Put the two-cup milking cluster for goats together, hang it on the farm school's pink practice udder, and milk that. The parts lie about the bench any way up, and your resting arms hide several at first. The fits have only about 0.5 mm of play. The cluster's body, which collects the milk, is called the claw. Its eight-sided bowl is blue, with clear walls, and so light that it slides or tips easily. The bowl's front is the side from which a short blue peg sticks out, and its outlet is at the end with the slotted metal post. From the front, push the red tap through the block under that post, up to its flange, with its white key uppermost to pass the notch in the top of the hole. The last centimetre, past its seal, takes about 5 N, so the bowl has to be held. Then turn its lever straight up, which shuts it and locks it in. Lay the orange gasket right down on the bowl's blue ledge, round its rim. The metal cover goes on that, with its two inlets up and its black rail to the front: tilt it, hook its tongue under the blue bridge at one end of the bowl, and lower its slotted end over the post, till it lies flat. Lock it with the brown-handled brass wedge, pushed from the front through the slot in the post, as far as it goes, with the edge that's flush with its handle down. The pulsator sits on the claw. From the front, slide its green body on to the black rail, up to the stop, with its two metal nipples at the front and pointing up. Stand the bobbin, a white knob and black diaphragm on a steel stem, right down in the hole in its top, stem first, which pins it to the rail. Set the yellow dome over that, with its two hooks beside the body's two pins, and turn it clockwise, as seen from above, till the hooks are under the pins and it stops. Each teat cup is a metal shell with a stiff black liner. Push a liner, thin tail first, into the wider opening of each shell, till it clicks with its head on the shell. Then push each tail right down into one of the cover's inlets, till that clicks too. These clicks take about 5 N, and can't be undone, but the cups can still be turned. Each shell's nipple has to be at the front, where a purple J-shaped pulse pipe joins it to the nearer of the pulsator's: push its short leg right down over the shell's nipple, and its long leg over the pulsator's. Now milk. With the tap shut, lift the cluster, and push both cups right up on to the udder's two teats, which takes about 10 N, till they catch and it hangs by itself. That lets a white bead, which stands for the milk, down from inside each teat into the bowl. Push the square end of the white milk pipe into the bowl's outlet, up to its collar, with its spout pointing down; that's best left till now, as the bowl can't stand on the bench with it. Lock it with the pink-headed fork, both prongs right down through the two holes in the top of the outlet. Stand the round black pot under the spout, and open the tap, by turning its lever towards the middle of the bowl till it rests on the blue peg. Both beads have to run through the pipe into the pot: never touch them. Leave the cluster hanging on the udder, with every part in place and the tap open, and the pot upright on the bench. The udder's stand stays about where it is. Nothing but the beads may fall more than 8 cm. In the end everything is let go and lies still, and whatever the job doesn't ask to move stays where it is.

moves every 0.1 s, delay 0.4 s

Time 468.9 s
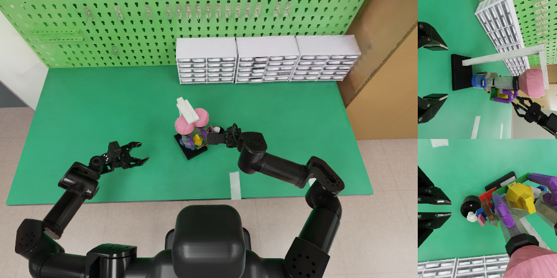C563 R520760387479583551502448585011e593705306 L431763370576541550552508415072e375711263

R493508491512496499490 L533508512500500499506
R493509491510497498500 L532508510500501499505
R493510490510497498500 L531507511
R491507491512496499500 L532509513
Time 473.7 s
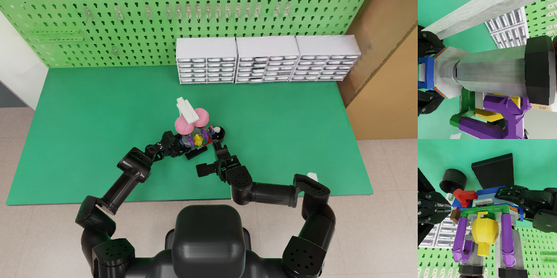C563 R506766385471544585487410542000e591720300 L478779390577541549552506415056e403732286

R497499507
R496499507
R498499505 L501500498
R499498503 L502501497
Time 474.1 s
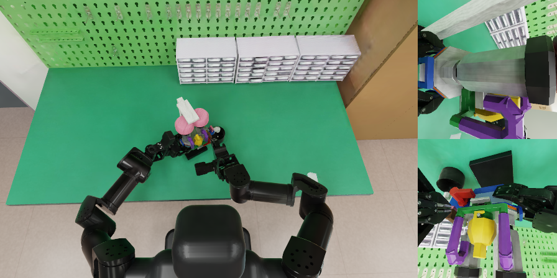C563 R504767387471544585487410541000e589720301 L478779390577541550552506415056e403732286

R500498503 L503501497
R500498503 L502501497
R500498503 L502501497
R501498502 L502501497
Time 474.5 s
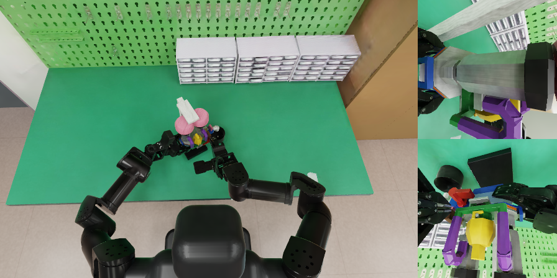C563 R503767388471544585486410542000e587720301 L477779391576541550553507415056e403732286

R501498502 L502501497
R501498502 L502501497
R501498502 L502501497
R501498502 L502501497
R501498502 L502501497
R501498502 L502501497
R501498502 L502501497
R503498499 L502501497
R505498496 L502501497
R508498491 L502501497
R510497488
R514495482 L499500501500500500521
R518492476 L499499502500500500521
R519490474 L489494497500499500517
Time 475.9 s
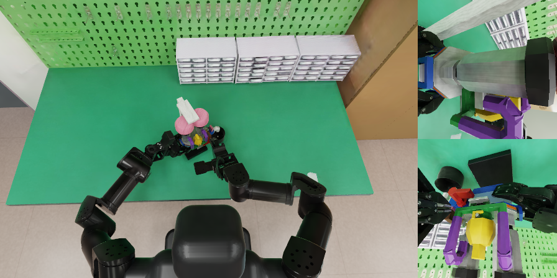C563 R504766387471544585487410542000e589720301 L478779390577541549552506415056e403732286

R520491474 L480489491500499500505
R520491474 L473488487
R520491474 L474489486
R513495484 L475488486
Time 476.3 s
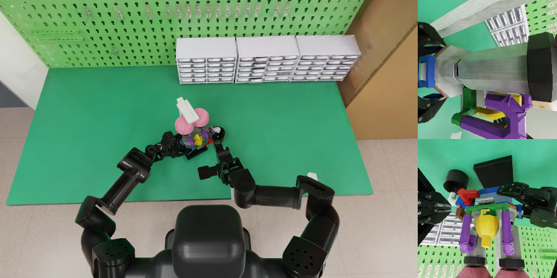C563 R509762380471543585487410541000e595718298 L478779389577541549551506414073e402732285

R506500494 L476489487
R503502499 L479491489
R502502499 L488495494
R502502499 L491496495
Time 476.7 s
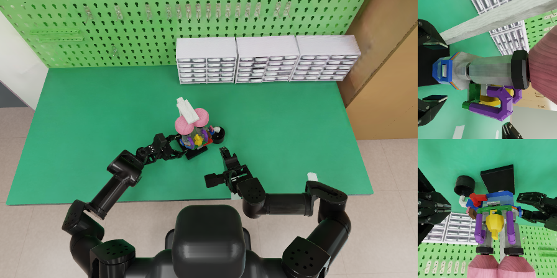C563 R515758371471543585487410541000e602715293 L469774384577541549551506414076e394729280

R501502499 L491494495
L489495495
L491495496
L492496496
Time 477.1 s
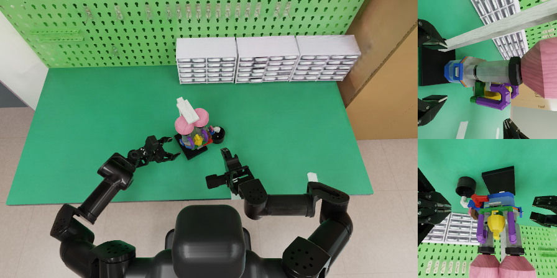C563 R516758370471543585487410541000e603715293 L463771380577541549552506415076e389725275

L493496497
L493497497
L493497497
L494497498
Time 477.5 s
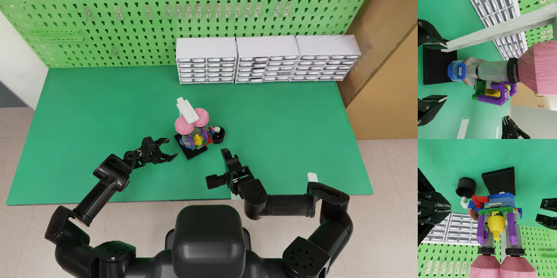C563 R516758370471543585487410541000e603715292 L459769378577541549552506415076e386723273

L497498500
hold
hold
hold
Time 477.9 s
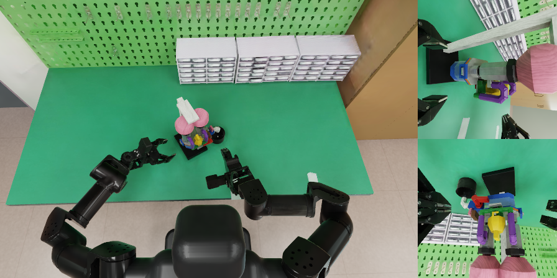C563 R516758370471543585487410541000e603715292 L457768376577541549552506415076e384722271

R500500500500500500540
R500500500500500500540
R500500500500500500540
R500500500500500500533
R500500500500500500520
R500500500500500500510
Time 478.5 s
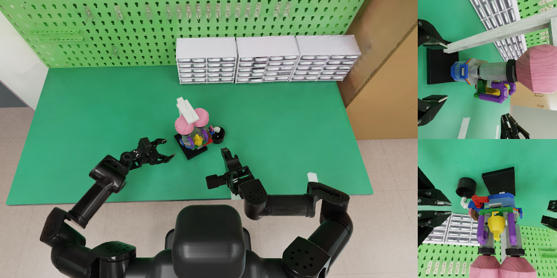C563 R516758370471544585487410542017e603715292 L457768376577541549552506415076e384722271

hold
hold
hold
hold
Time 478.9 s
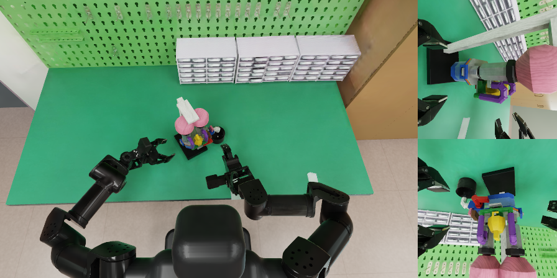C563 R516758370471544585487410542058e603715292 L457768376577541549552506415076e384721271

hold
hold
hold
hold
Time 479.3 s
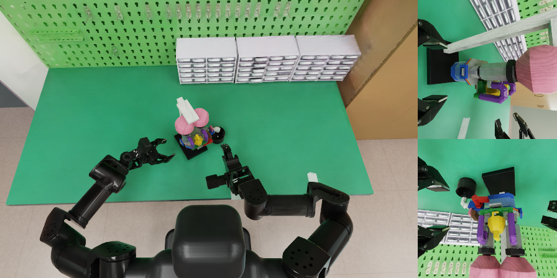C563 R516758370471544585487410542059e603715292 L457768376577541549552506415076e384721271

hold
hold
hold
hold
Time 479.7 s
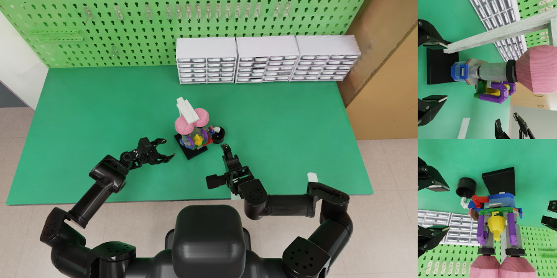C563 R516758370471544585487410542059e603715292 L457768376577541549552506415076e384721271

hold
hold
hold
hold
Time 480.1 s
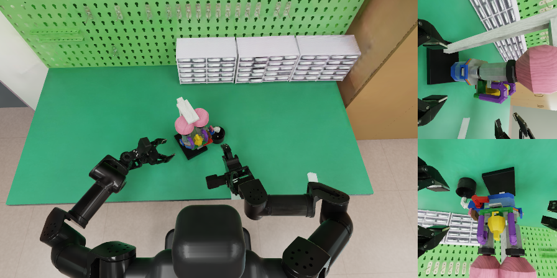C563 R516758370471544585487410542059e603715292 L457768376577541549552506415076e384721271

done
